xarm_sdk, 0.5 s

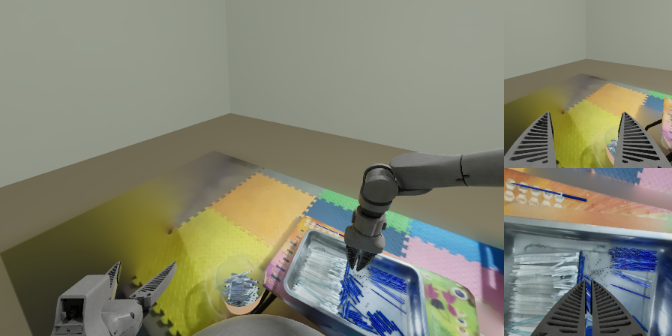R 455 -322 66, 1 -9 -100, -42 -90 8, 8. L 336 271 231, 93 3 -35, 3 -100 -1, 119. Base. Camera 35 25 677, 87 0 -50, 0 -100 1
right.set_servo_cartesian([455.3, -321.9, 66.0, 175.6, -2.5, -24.8])
right.set_gripper_position(57)
left.set_servo_cartesian([335.6, 271.0, 231.5, -178.1, -69.3, -0.1])
left.set_gripper_position(842)
base.move(0.0, 0.0, 0.0)

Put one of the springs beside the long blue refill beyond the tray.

right.set_servo_cartesian([397.0, -326.5, 61.1, 178.8, -1.6, -43.9])
right.set_gripper_position(65)
left.set_servo_cartesian([335.6, 271.0, 231.6, -178.1, -69.3, -0.1])
